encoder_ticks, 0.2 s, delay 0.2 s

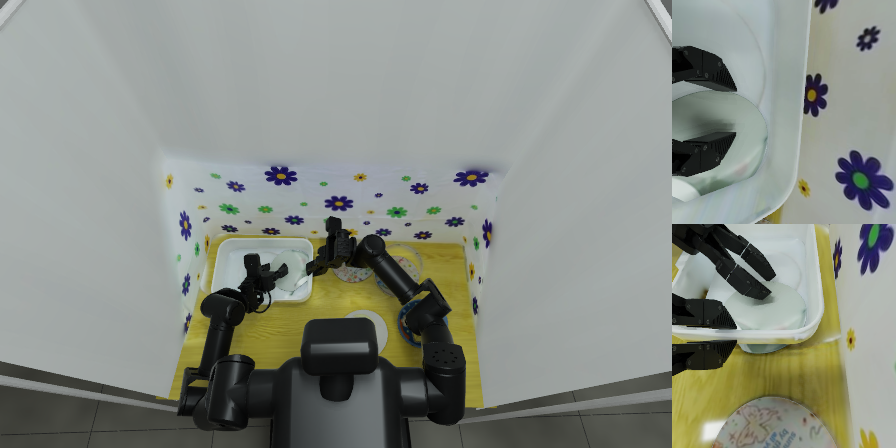R joints -44 -13 43 -78 -134 45 -75, 444 83 69, 2 47 -88, -2 -88 -47, 14. L joints 3 29 2 -121 58 64 24, 486 223 23, 67 -18 -72, -10 -98 15, 55. Camera -85 -5 1349, 49 0 -87, -3 -100 -1
1543,1902,2541,1158,518,2564,1198,14,2077,2375,2075,671,2708,2772,2324,55

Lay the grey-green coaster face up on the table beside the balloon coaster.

1543,1902,2541,1158,518,2564,1198,7,2079,2366,2113,673,2751,2790,2302,55
